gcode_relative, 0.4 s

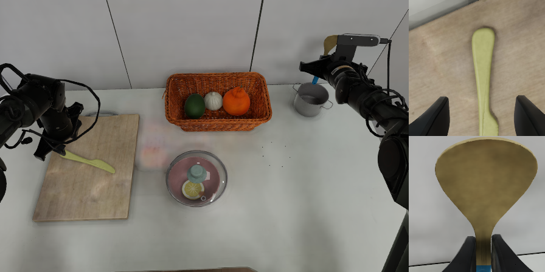R 615 -377 190, 90 -12 -41, -13 -99 -1, 10. L 433 325 103, 8 20 -98, 92 -40 0, 45. Camera 11 -11 750, 55 -3 -84, -5 -100 0

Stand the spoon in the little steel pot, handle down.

T1 G91 G1 X4.8 Y-0.5 Z-46.4 A-0.2 B-0.1 C0.1 S5.6
T2 G91 G1 X0.0 Y0.0 Z0.0 A0.0 B0.0 C0.0 S44.8
